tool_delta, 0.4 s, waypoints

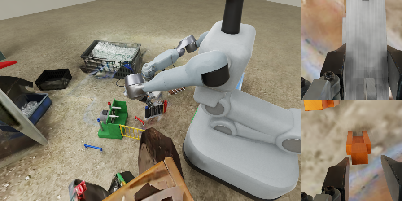R -22 1000 1034, 0 100 1, 89 0 46, 30. L 24 982 899, 53 82 21, 37 0 -93, 29. Camera 1090, 0 71 70, 100 0 0

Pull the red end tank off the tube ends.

R497498474501501497501 L500500500500500500471
